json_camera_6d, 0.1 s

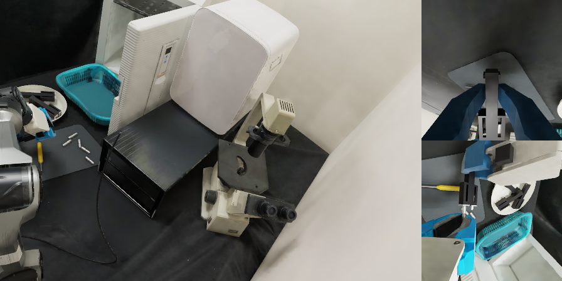R -486 -32 926, -23 16 96, -33 -94 8, 7. L -595 -4 931, 19 80 57, -21 -54 82, 15. Camera 879, 35 -66 -67
{"right": {"position": [-0.486, -0.032, 0.926], "rotation": [-0.915, 0.296, -0.272, -0.329, -0.941, 0.081], "gripper": 0.007}, "left": {"position": [-0.595, -0.004, 0.931], "rotation": [-0.959, 0.276, -0.064, -0.209, -0.536, 0.818], "gripper": 0.015}}

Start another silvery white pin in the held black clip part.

{"right": {"position": [-0.492, -0.030, 0.924], "rotation": [-0.911, 0.299, -0.284, -0.335, -0.938, 0.087], "gripper": 0.002}, "left": {"position": [-0.595, -0.003, 0.931], "rotation": [-0.959, 0.276, -0.065, -0.210, -0.536, 0.818], "gripper": 0.010}}
